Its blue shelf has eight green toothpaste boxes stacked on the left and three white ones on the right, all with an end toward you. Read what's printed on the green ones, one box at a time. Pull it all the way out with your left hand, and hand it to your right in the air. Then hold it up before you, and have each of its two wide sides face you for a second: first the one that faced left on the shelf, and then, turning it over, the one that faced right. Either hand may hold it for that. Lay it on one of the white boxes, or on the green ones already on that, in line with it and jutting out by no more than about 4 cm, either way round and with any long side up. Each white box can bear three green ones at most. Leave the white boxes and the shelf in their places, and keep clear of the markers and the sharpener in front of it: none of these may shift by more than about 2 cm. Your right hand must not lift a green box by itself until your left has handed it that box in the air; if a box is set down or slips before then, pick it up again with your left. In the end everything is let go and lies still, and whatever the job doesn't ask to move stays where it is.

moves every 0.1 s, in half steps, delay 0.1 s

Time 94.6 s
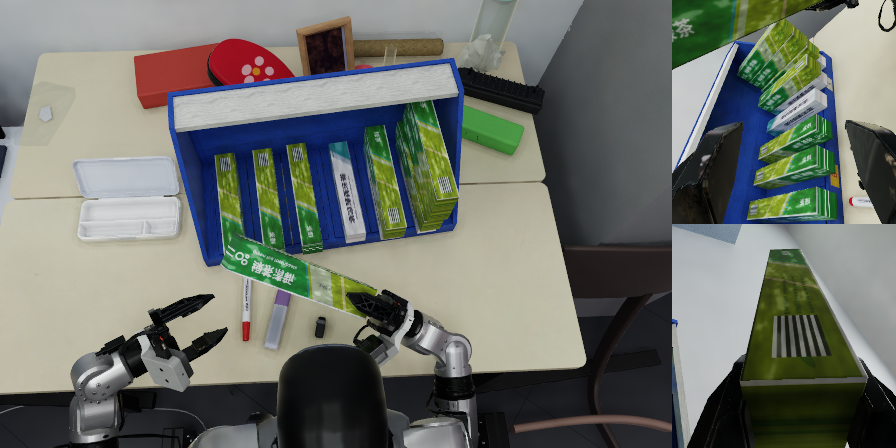C566 R509691308418447522545417468036e558733262 L465696300583518553521578441059e429706235

R504490498401428533490
R506492502398428533490
R506494502399430531490
R506492502399430531490
R506490499401430533490
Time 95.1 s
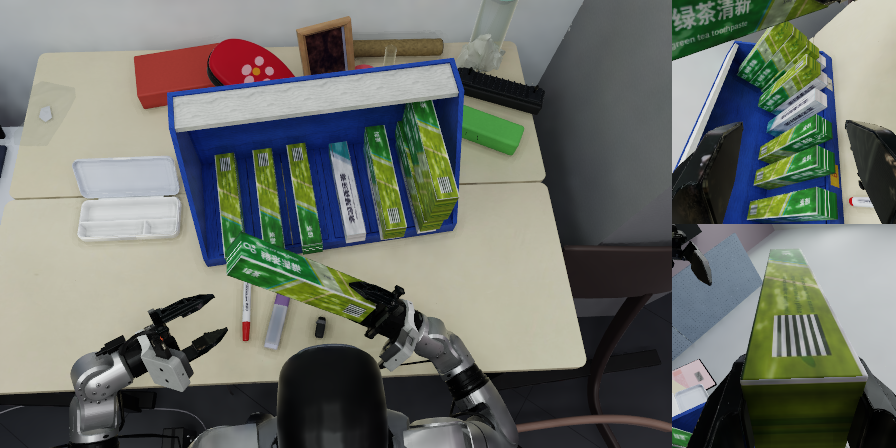C566 R509692310418447520554438557036e570725264 L465696300583518553521578441059e429706235

R506490499402430531490
R507490501402432531490
R507488501404432532490
R507486501405432531490
R507486501405432531490
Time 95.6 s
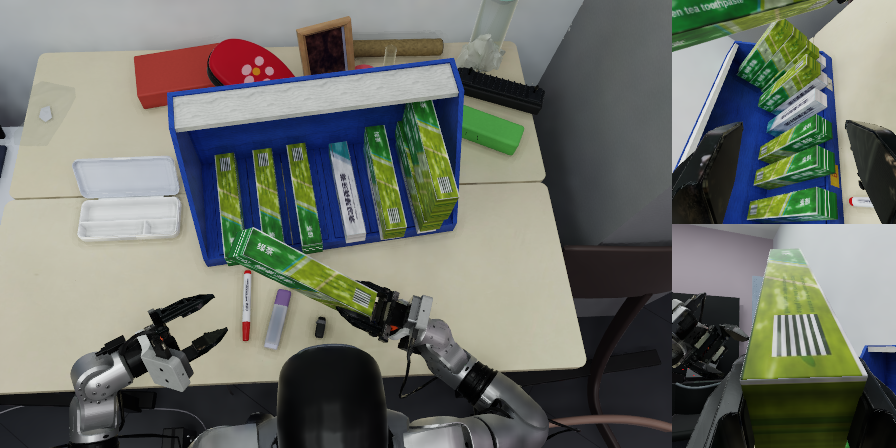C566 R508695311419445520515512598036e577716266 L465696300583518553521578441059e429706235

R507488501441456522490
R507486501476482514490
R507486501501498506490
R506486499507500504490
R506486499509502502490
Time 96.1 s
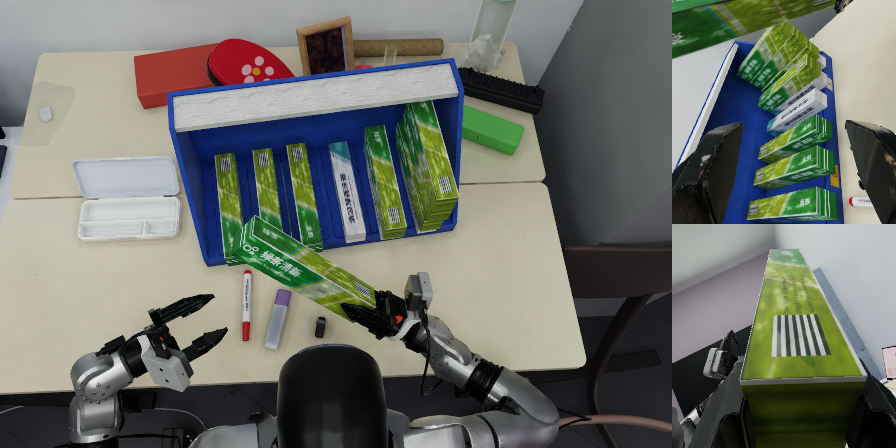C566 R507695310420444521494541591035e579713268 L465696300583518553521578441059e429706235

R507486501509502502490
R506488502507504501490
R504490501507502501490
R502494501
hold
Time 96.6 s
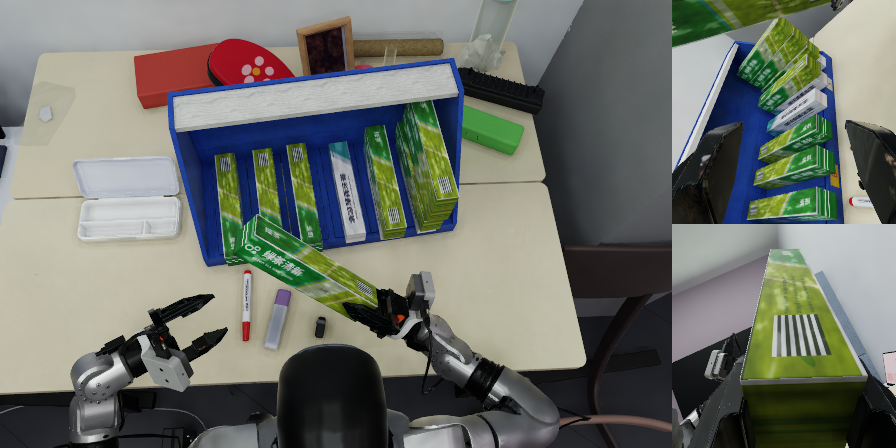C566 R508694310421442519495538592035e579712267 L465696300583518553521578441059e429706235

hold
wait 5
R505510507499514492490 L509500520491488492500
R509518515500528484490 L518502541480478486500
R512524520501538480490 L527510561474472481500
R513522521504540480490 L530514571474468478500
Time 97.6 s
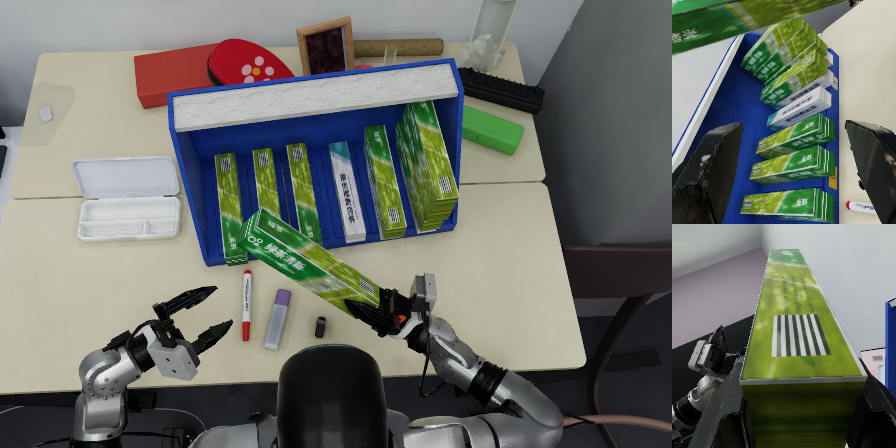C566 R510697313420449531511538592035e580711266 L467696306578517560532571437059e428703237

R515524525502540478490 L530520574475468477500
R516526528502538478490 L530526574477468478500
R510518519501526486490 L519522552483478483500
R512520523501526486490 L522530549484476482500
R517524530500530484490 L526532557484472479500
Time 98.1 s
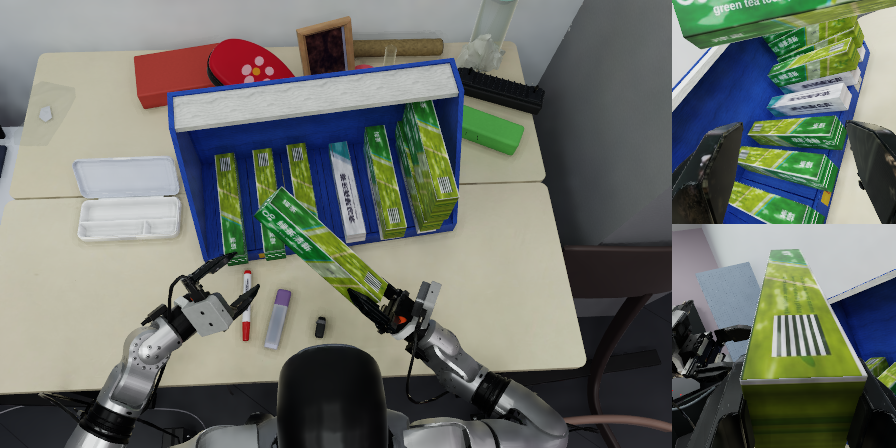C566 R514702319423460551539534586036e581711263 L473699320567515573555555437059e425697246

R514520524500524487490 L523530542486478486500
R519524531497528485490 L519544536483474483500
R521526538497532482490 L525552539484468479500
R526532550495538478490 L535564536482464478500
R528532554495538478490 L534588528478462479500
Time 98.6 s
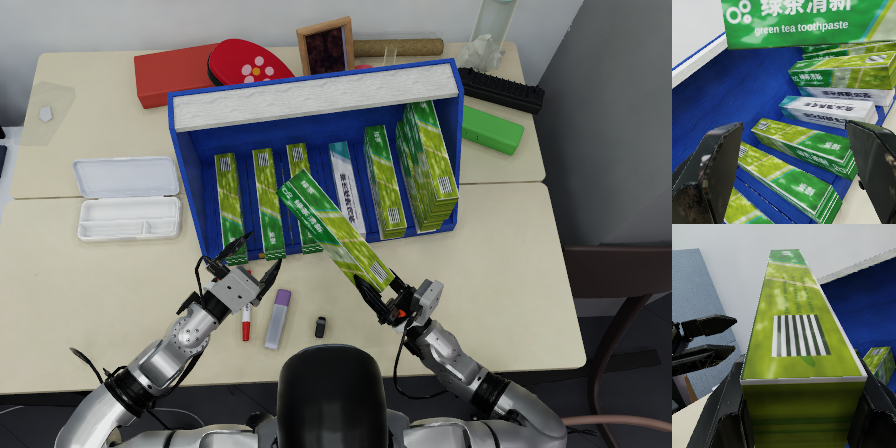C566 R519708327433471568562528573036e580712263 L481704331553510584576539448059e427700259

R530530561493538476490 L534586518483462483500
R532530562493538476490 L535572514489460486500
R532528565491536477490 L532562508495460488500
R534528566491536477490 L531556507499462489500
R535526568488536477490 L525554505500462490500
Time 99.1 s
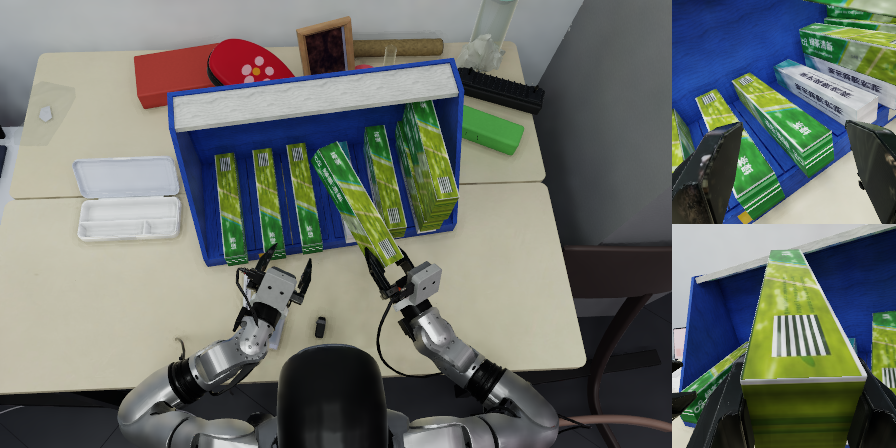C566 R526713340450486586584519552036e578713268 L490722334528515595593518469059e438721268

R536526566488538477490 L524550502503462490500
R535526565486536476490 L522546502505464491500
R532528562485534477490 L520538504506468489500
R523522542487524484490 L513520503508478494500
R521520535487522487490 L512512505508482494500
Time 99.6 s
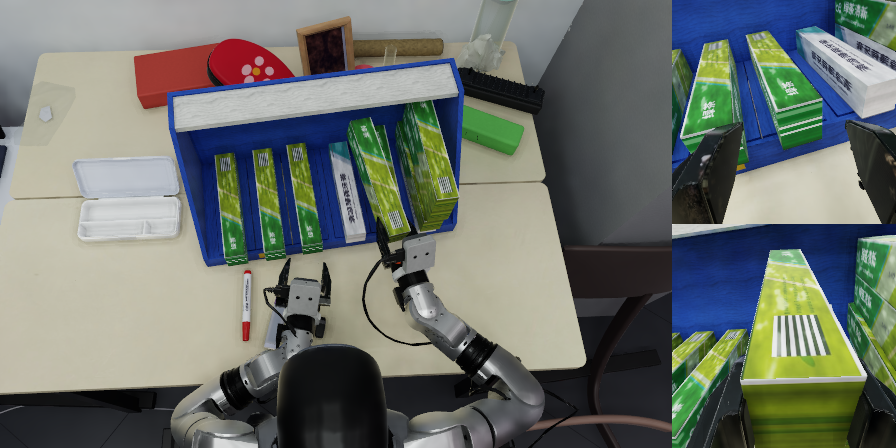C566 R533717353471500596595508529036e574714276 L494734335504516599599509495059e453733268

R517514532490520487490 L511510506508484494500
R516512534492520488490 L513510506506484492500
R515512525493516489490 L509504505508488496500
R509510518495510493490 L511500506508490496500
R505506512 L511498509509492495500
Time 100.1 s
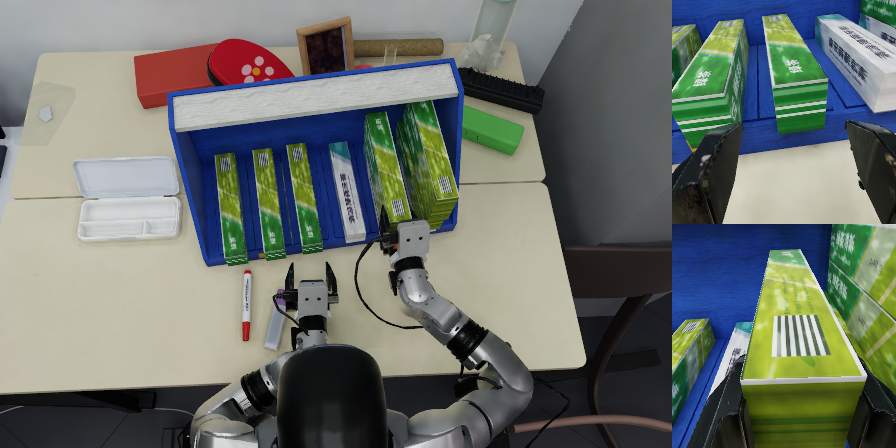C566 R535720358482508598598502518036e571714281 L494739337492515598600506508059e460736267

R501504511 L512498510508492494500
R501502511 L511496509508492494500
R500500510 L511494509508492494500
R500498510 L510492510509492495500
R499496507 L509486508508496496500
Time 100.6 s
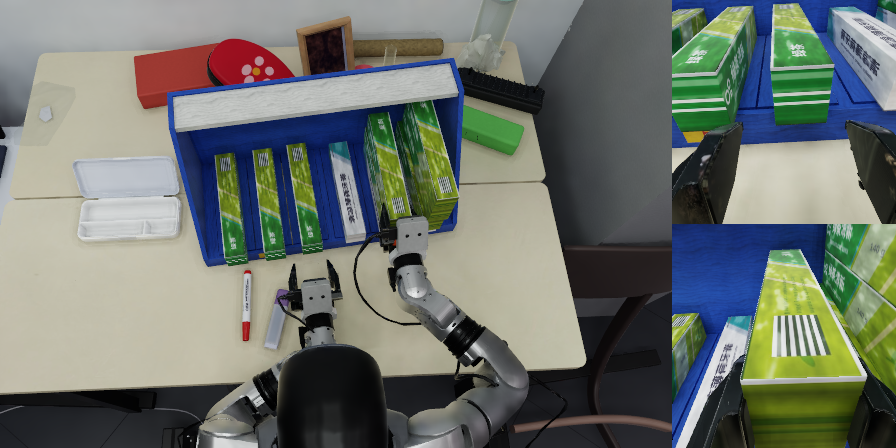C566 R535722360483509598599502516036e570715282 L495743338484516597599502516059e464736267

R499496504 L509482505508500499500
R500494503 L510478503508502499500
R500494503 L510478503508504499500
R500494503 L513478503508504499500
R500494503 L513476503508504499500
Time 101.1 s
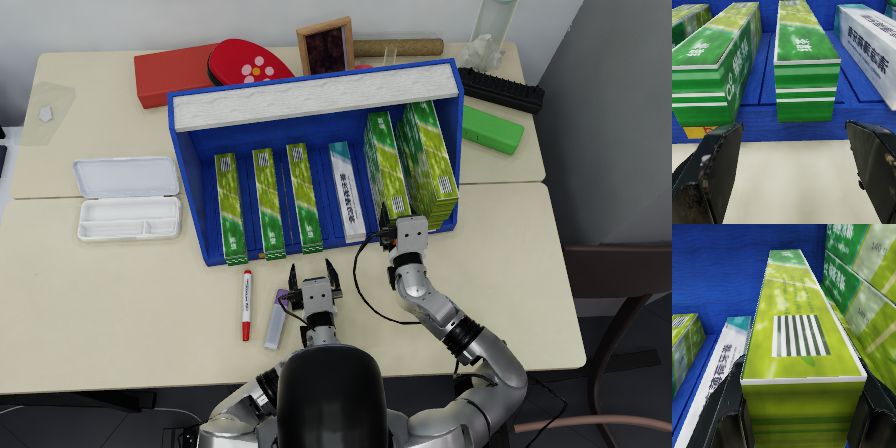C566 R536722360484509598599502516036e570715282 L494743339483515597599502517059e465737267

R499494502 L512482502507504498500
R499496502 L508490499
L506494499
L503496500
hold
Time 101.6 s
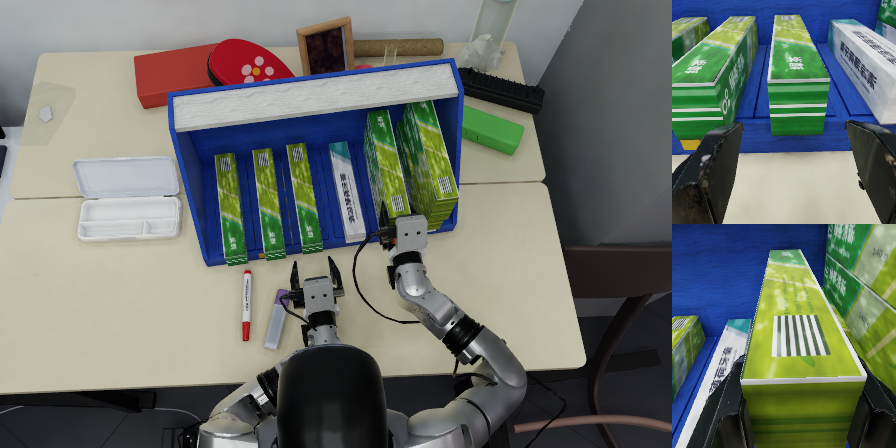C566 R535722361483508598599501517036e570715282 L496741339484512598599500516059e465736268

hold
hold
R503502497 L498506527
R505506497 L496510556498498499500
R505506497502500501526 L487512572
R504504498502500501526 L480514572496496499500
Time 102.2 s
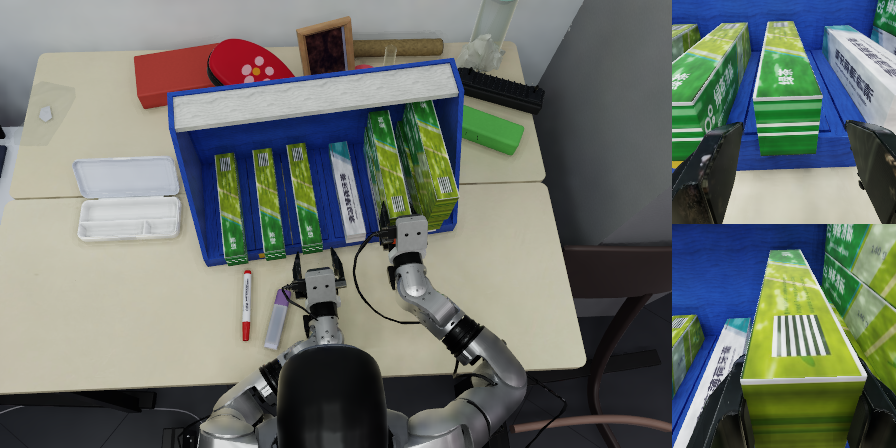C566 R536722361483507598599501516044e570715282 L496740347485511598599500515059e467735272

R505506491498500499516 L480512556
R507512482 L483510543
R508508462 L488506524497496497464
R509506451 L491504511500496497465
R510500441 L495502503500498497479
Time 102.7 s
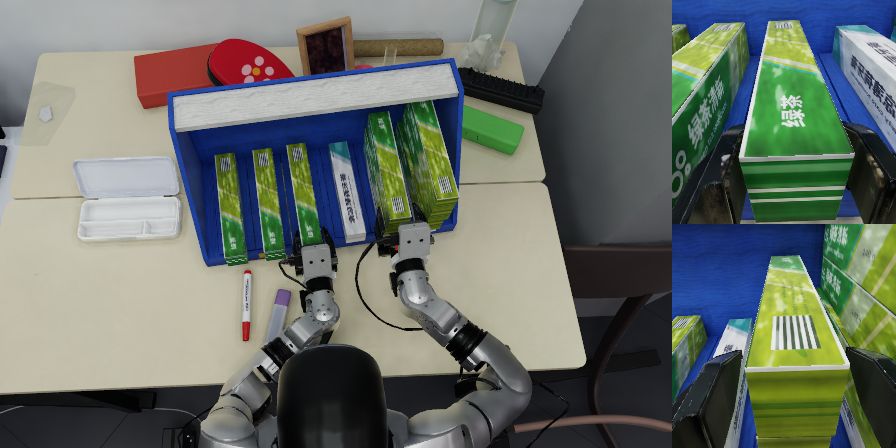C566 R537722356483506598599501517060e573714278 L494742355484512598599501516036e469733277

R508496437 L497500503500498497488
R505490440507490498500 L498492496498500499490
R502486444514478493500 L498484490498500499490
R498484455518474491500 L505456481498506512491
R496482461518474491500 L510434475499512523490
